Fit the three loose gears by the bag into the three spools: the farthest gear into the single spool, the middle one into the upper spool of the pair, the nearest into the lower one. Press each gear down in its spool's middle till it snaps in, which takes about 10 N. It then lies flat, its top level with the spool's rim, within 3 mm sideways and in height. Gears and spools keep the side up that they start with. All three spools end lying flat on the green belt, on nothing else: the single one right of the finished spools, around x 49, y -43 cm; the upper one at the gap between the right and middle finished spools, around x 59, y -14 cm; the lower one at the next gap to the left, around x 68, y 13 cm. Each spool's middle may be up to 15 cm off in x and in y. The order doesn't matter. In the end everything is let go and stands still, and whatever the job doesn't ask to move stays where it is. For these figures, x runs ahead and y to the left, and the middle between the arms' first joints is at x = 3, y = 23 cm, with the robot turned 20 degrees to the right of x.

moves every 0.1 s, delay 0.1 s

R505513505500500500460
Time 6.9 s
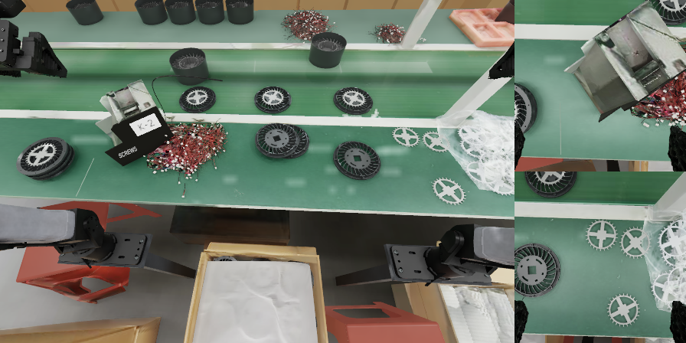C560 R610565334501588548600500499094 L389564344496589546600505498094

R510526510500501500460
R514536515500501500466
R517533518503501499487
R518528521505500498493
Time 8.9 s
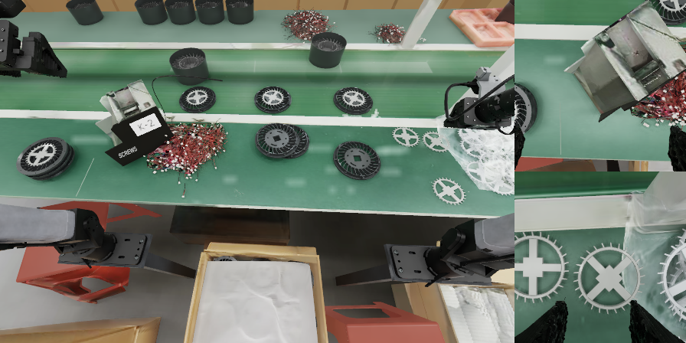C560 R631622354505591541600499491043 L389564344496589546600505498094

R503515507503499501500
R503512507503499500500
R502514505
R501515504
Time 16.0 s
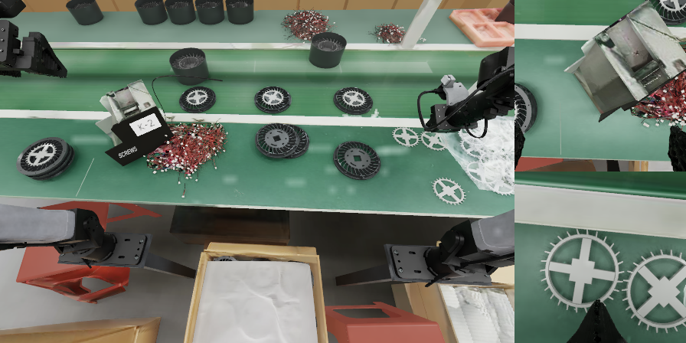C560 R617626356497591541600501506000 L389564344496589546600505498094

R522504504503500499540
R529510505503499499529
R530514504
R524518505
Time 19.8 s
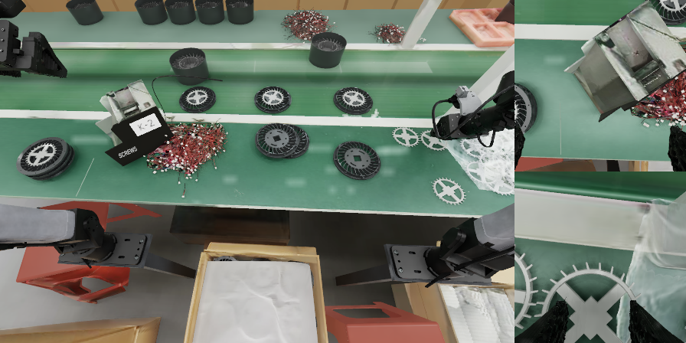C560 R634636359498589546600498507042 L389564344496589546600505498094

R495510491497500501500
R495508492497500501500
R497505495
R498502498
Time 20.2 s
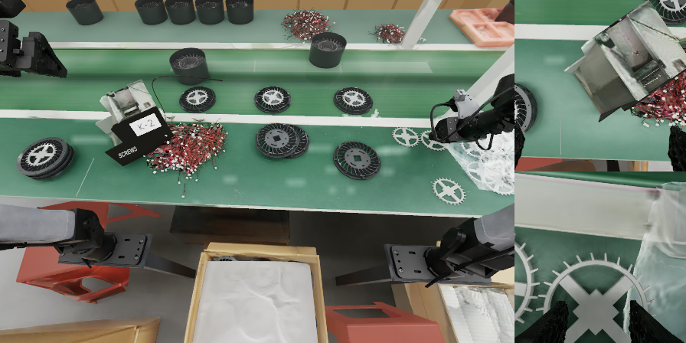C560 R633638357497590544600499507042 L389564344496589546600505498094

R499502498
R499501498
R500501498
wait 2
R500503499
R500506499
R500508499
R501508500
R502506502
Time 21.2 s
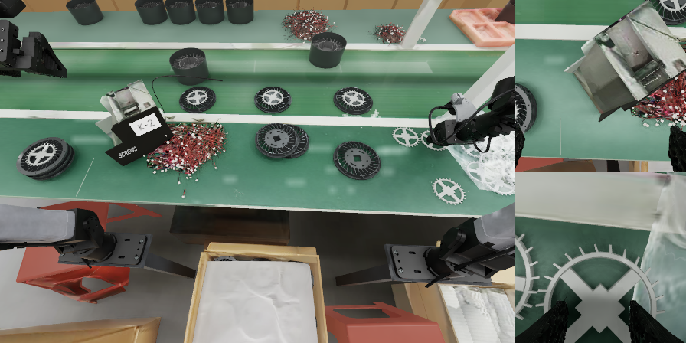C560 R632640356497590543600500507042 L389564344496589546600505498094

R502506502
R501506501500500500460
R501506499499500500460
R500506498499500500470
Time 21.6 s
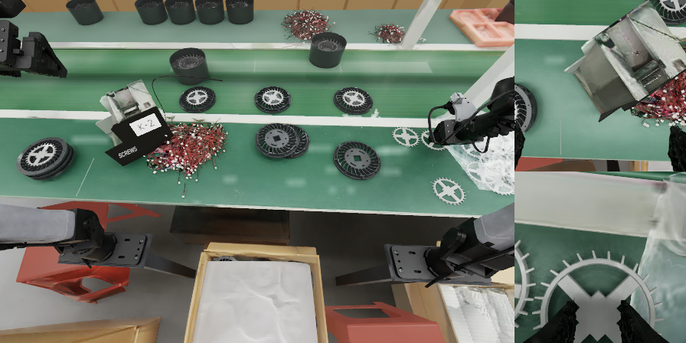C560 R633640357497590544600499507031 L389564344496589546600505498094

R500506498499500500470
R500506498499500500470
R500506497
R499506497
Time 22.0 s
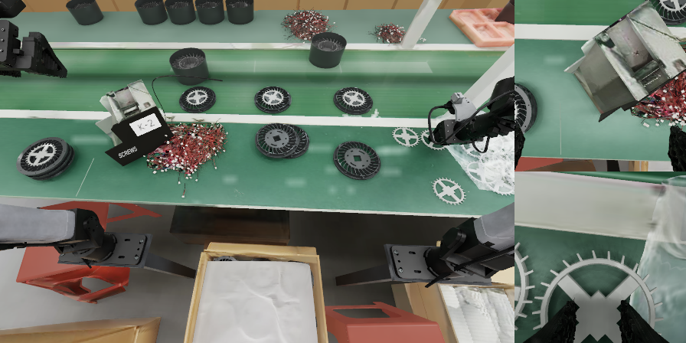C560 R633640358497589545600499507031 L389564344496589546600505498094

R499506496
R499506496
R499506496
R499506496
R499506496
R499506496
R499492497
R500479499500500500490
R500467499
R500454500
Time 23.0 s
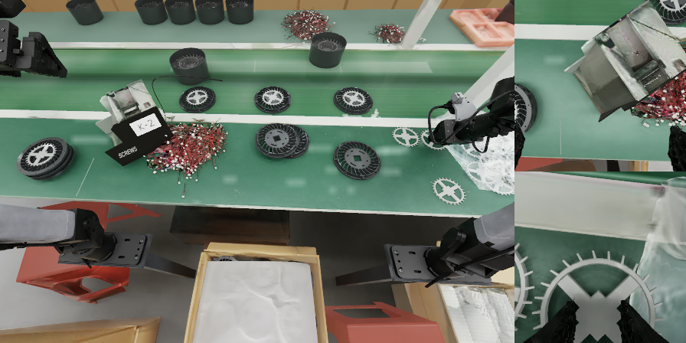C560 R632640357497590544600500507031 L389564344496589546600505498094

R493444502502499499490
R487437505504498498490
R474444505504496498490
R462455504503495498490
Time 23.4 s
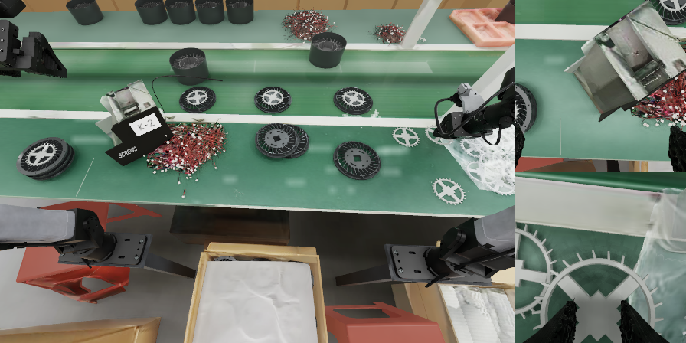C560 R629629357496590543599500510031 L389564344496589546600505498094

R456466502503495499490
R457471501503496499490
R458476499503497500490
R458481497503497500490
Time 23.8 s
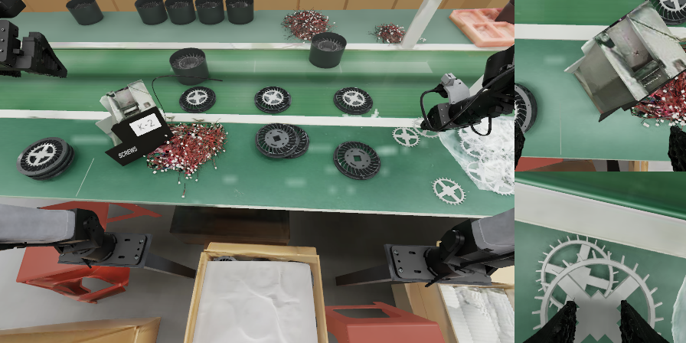C560 R614625358492590542598499520031 L389564344496589546600505498094

R457483497503497500490
R457482498503497500490
R458480500504497500490
R459480501505497500490
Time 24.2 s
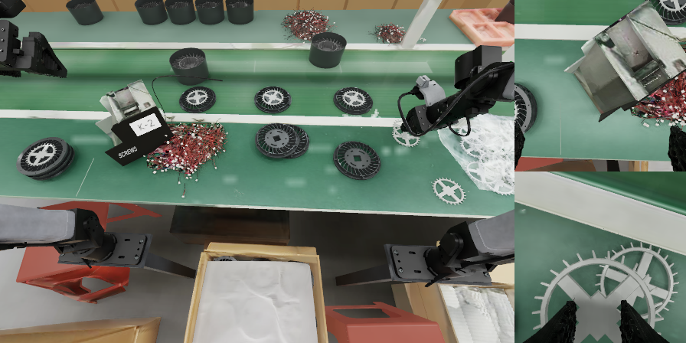C560 R600625357489591539596500528031 L389564344496589546600505498094

R459481500505496500490
R459481501505496501490
R459480503505496501490
R459480503505496501490
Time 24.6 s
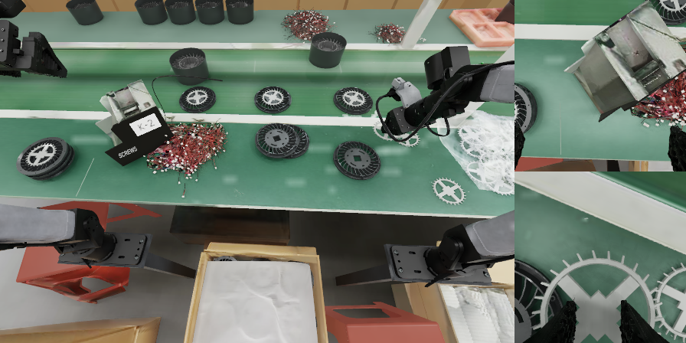C560 R585626355485592537593500537031 L389564344496589546600505498094

R458479505506496501490
R457479507506496501490
R457479509506496501490
R456479512506496502490
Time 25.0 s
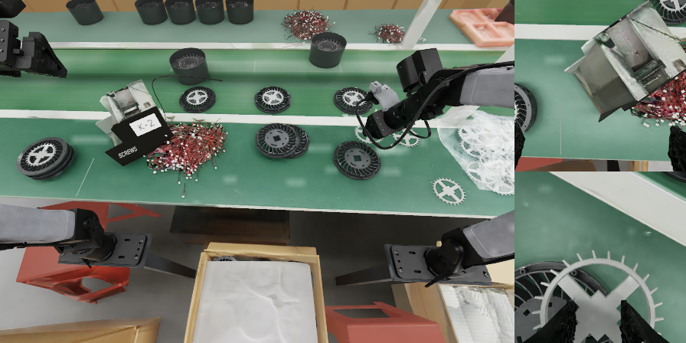C560 R571625353482592535589500546031 L389564344496589546600505498094

R456480513505496502490
R456481512505496502490
R455481511505496502490
R454481510505496502490
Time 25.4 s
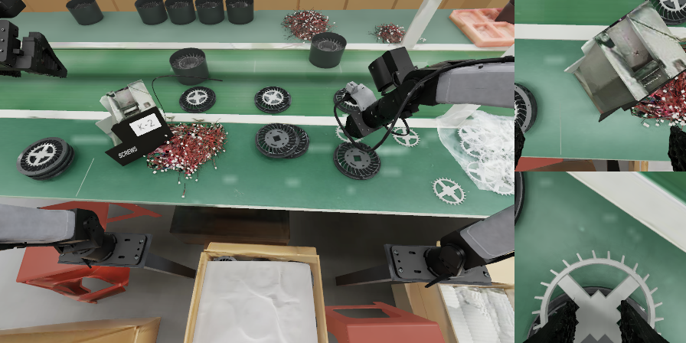C560 R557625354479592534584500554031 L389564344496589546600505498094

R454481510505496502490
R454481509504496503490
R454481508504496503490
R454482507503496502490
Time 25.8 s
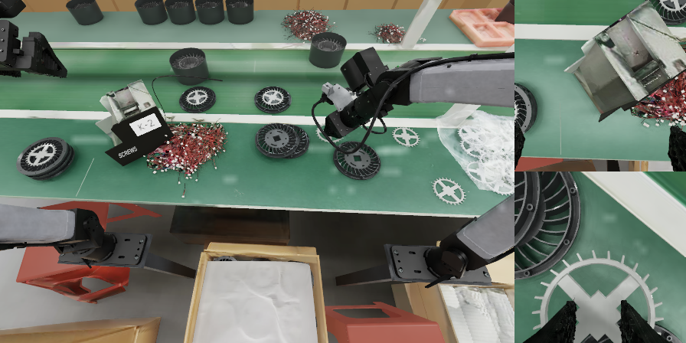C560 R543625354475591533579500561031 L389564344496589546600505498094

R453483506503496502490
R453483505503496502490
R454484505502497502490
R455484505502497502490
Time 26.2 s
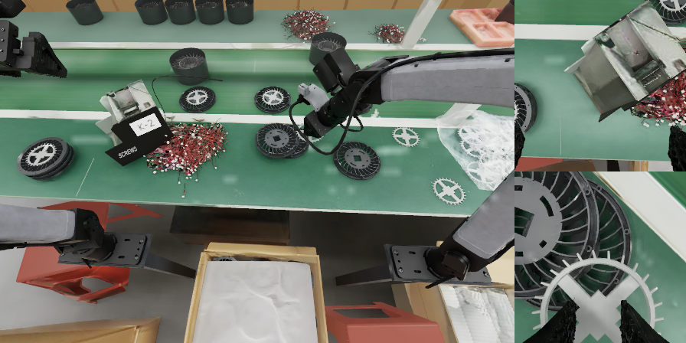C560 R528625355473591531574499567031 L389564344496589546600505498094

R469484505
R473485503502500502490
R475486503502500501490
R472486505502500502490
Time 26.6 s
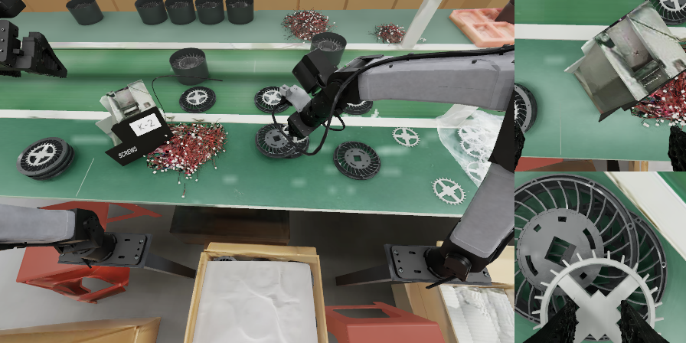C560 R520625355471591530571500570031 L389564344496589546600505498094

R477486504
R482489503502500502490
R486490504
R486491504
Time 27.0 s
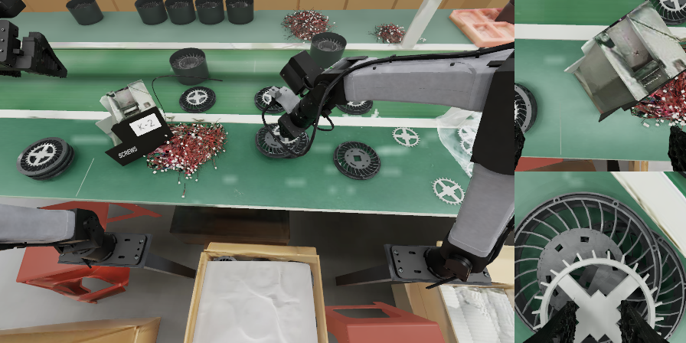C560 R514627355471591528570500572031 L389564344496589546600505498094

R485490504503501502490
R484488505503501503490
R483486507504501503490
R483486508504501504490
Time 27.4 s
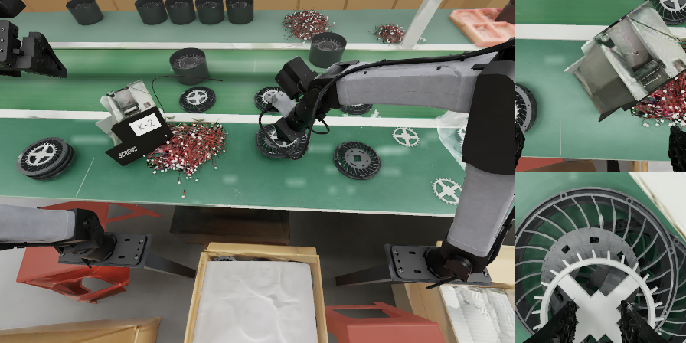C560 R512630354472592527569500573031 L389564344496589546600505498094

R485486508504501504490
R487485508504502504490
R488483509504502504490
R487481509504502504490
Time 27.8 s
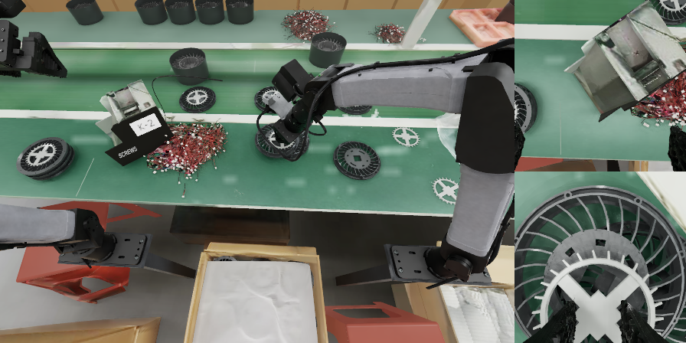C560 R511631353472592526568500573031 L389564344496589546600505498094

R488480509505502504490
R489481508504502504490
R492484505503501503490
R495488504502501502490
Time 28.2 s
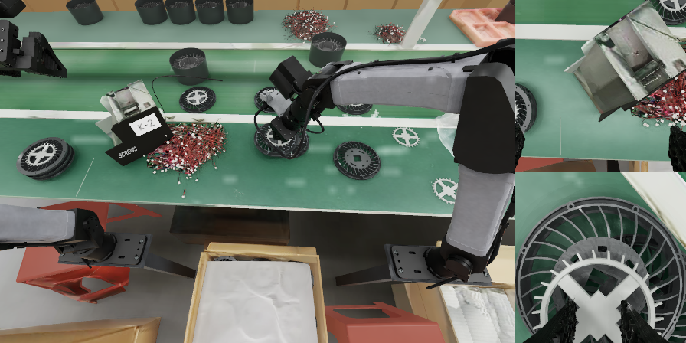C560 R508628355470591529569500573031 L389564344496589546600505498094

R498493502
R500496500
R501498499
R501498499
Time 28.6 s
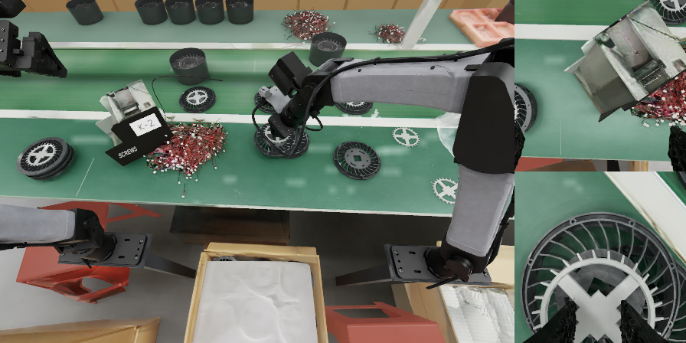C560 R508627356470590530569499572031 L389564344496589546600505498094

R501498499
R501498499
R501498499
hold
R500498500
hold
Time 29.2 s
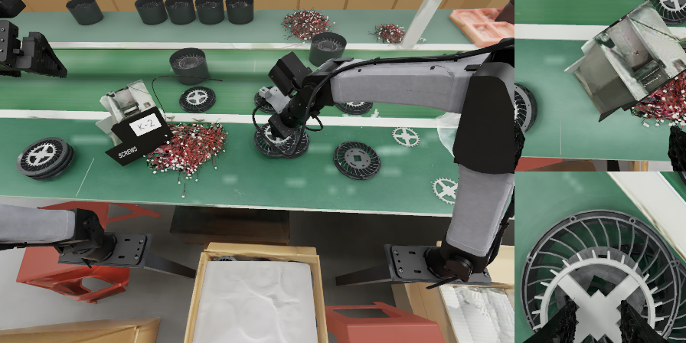C560 R508627356470591530569499572031 L389564344496589546600505498094

R500498500
R500498500
R500498500
R500498500
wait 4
R497500504
R494502507
R494509507
R496520505
R499526502
R500526501
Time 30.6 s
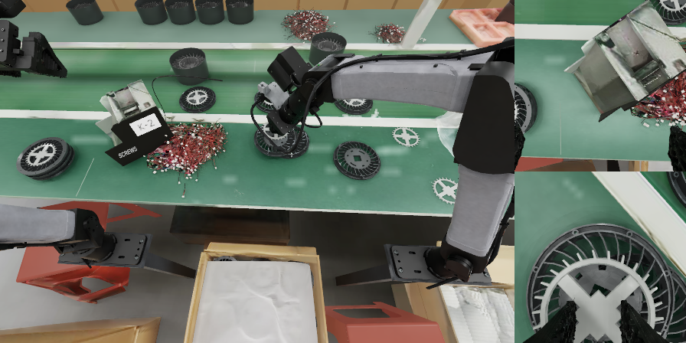C560 R506624357468589532569499572031 L389564344496589546600505498094

R501527501
R501527500498500498490
R502528499497500498490
R502528499497500497490
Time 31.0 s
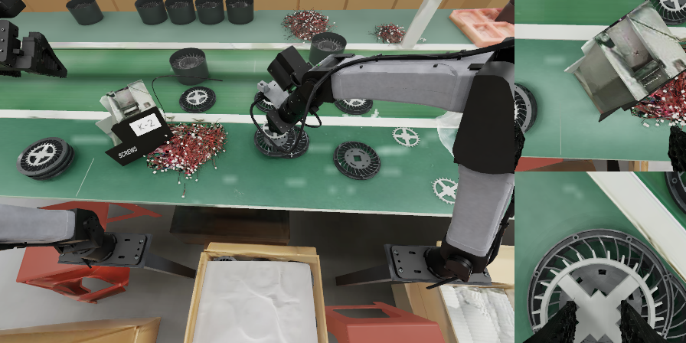C560 R506625358467589533569499572031 L389564344496589546600505498094

R502528498497500497490
R502522499
R504518496498500498490
R506516494497500497490
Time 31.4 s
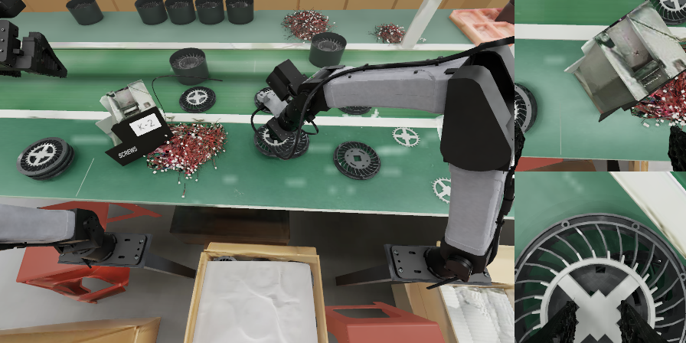C560 R507632357470590530570499572031 L389564344496589546600505498094

R510522490494500495490
R514527486492500493490
R516531484490500491490
R518534482489500490490
R519537480488500489490
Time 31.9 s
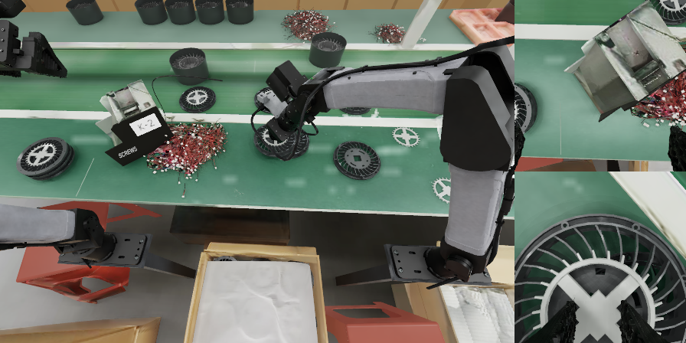C560 R507633357470590530570499572031 L389564344496589546600505498094

R520538479488500489490
R520536479488500489490
R522538478487500488490
R523541477487500488490
R524543475486500487490
R525544475486500487490
R524543475486500487490
R525543475486500487490
R525543475486500487490
R524543475486500487490
R524543475486500487490
R525543475486500487490
R525543475486500487490
R525543475486500487490
R518527481489500490490
R512509487493500493490
R506493493496500497490
R500477499499500500490
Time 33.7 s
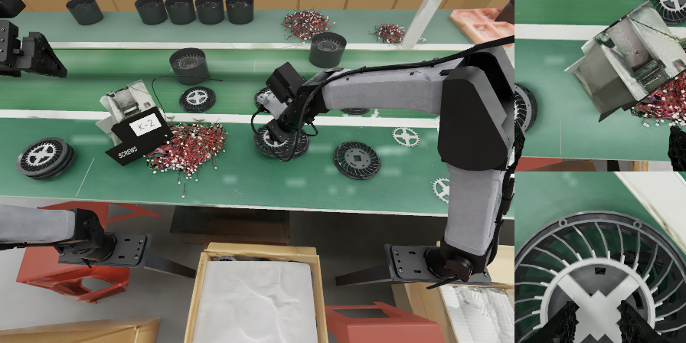C560 R507633357471591530570499572031 L389564344496589546600505498094

R500464499
R499451500
R503446506500501501490
R509447510500502501490
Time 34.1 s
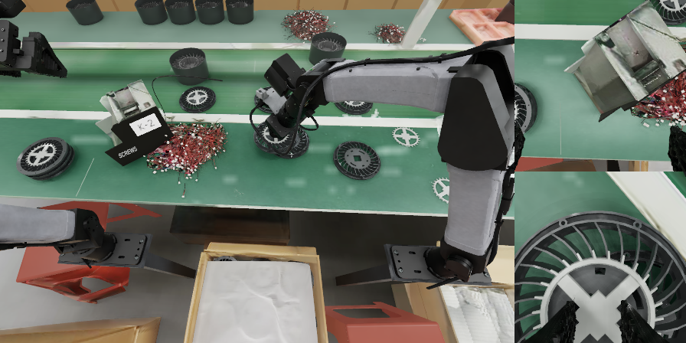C560 R506626358471591529570499572031 L389564344496589546600505498094

R518457518500504500490
R526468526500506500490
R531479532499507499490
R531489534499507499490
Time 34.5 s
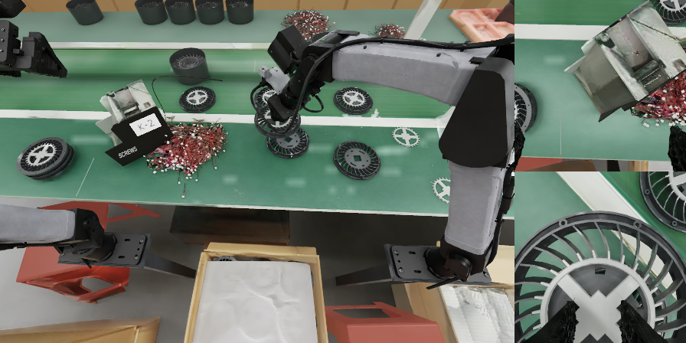C560 R510616366472590532574499567031 L389564344496589546600505498094

R527498534499506499490
R526502532498506498490
R524502532499506499490
R524498534499507500490
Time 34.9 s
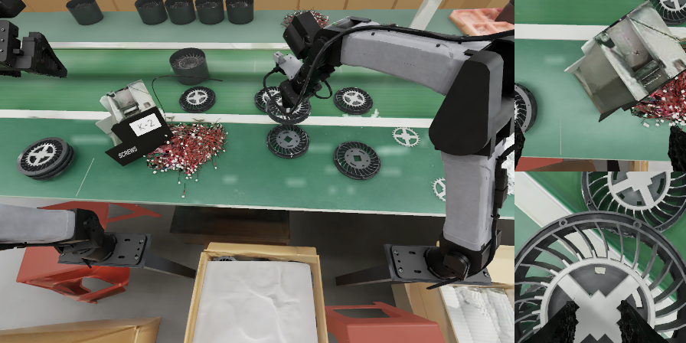C560 R518617377475591534579499561031 L389564344496589546600505498094

R525497534500507500490
R525497535500508500490
R526499533499508500490
R526500533499508500490
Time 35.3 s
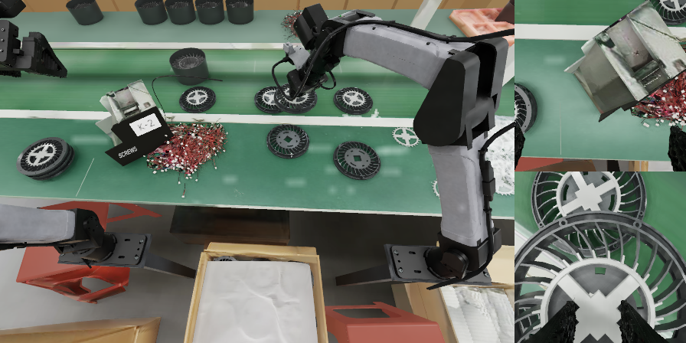C560 R525618389478590537584499554031 L389564344496589546600505498094

R527500532499508500490
R528500532499508500490
R527501531501508501490
R527503530503508502490
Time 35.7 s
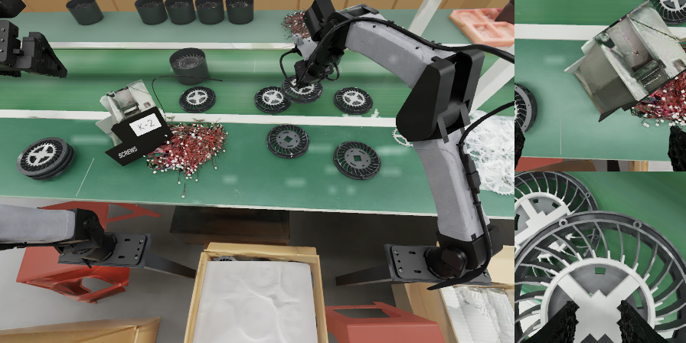C560 R531620402479589541588499547031 L389564344496589546600505498094

R521502518501506501490
R517501520503505502490
R513499523506505503490
R513500523506505503490
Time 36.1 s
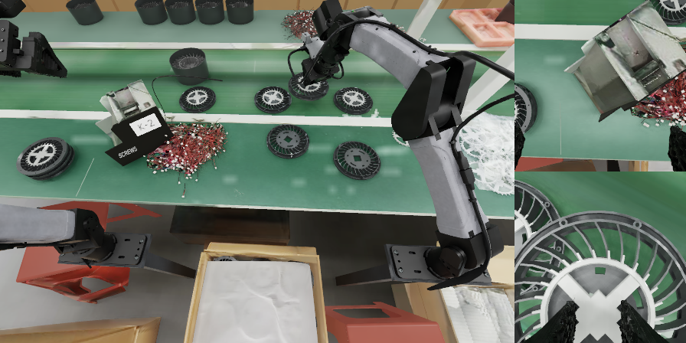C560 R537623406481589542590499543031 L389564344496589546600505498094

R511498521506505503490
R510505517504504502490
R508509514502504501490
R507510512502503501490
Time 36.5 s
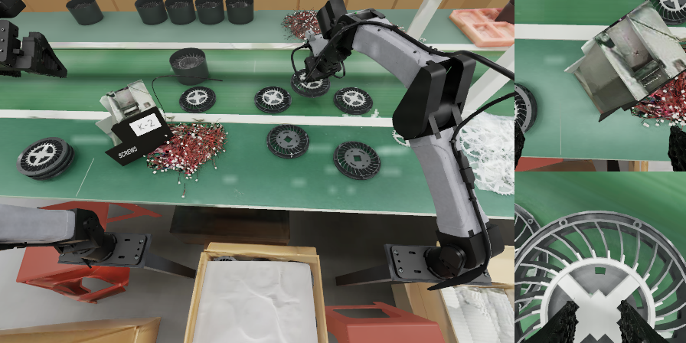C560 R539623410481587546591499541031 L389564344496589546600505498094

R507510511501503501490
R508505511502504501490
R509503512502504501490
R509502512503504502490
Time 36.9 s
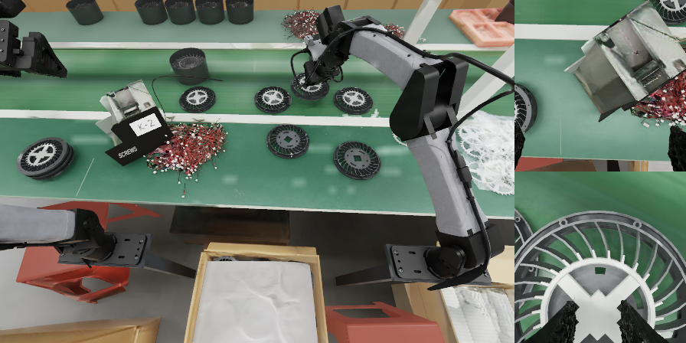C560 R539628411482587545592499540031 L389564344496589546600505498094

R508501511503503502490
R507498510503503502490
R506496508502503501490
R505495507502503501490
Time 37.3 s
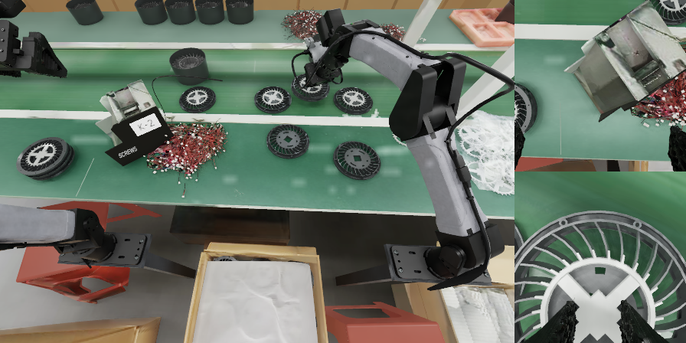C560 R540630413482587546592499539031 L389564344496589546600505498094

R504495506502502501490
R504494506502502501490
R505494506502502501490
R504494506502502501490
R504494505
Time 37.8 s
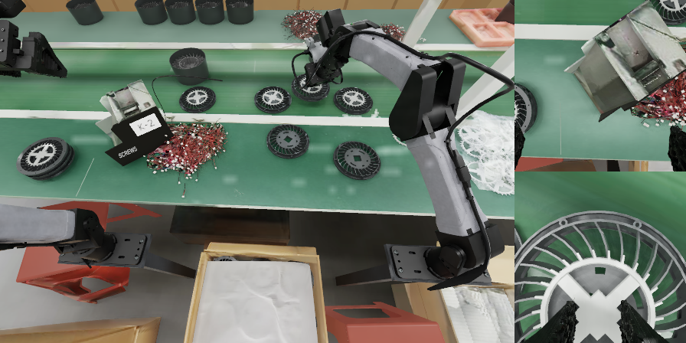C560 R541630413482587546592499539031 L389564344496589546600505498094

R502495504
R500498502
hold
hold
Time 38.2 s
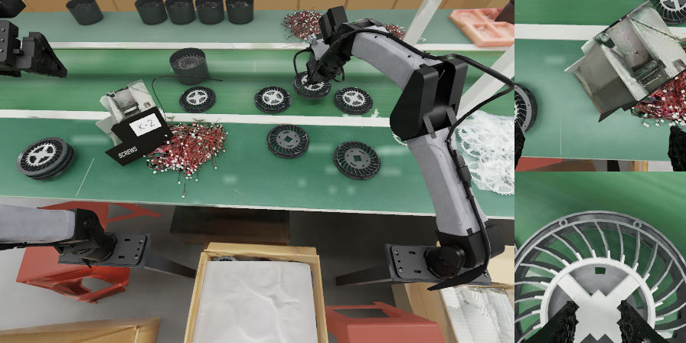C560 R542628415482586548593499537031 L389564344496589546600505498094

R499502499
R499502499
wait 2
R502507500499500500490
R505513501498500499490
R505517501
R505520500497500499490
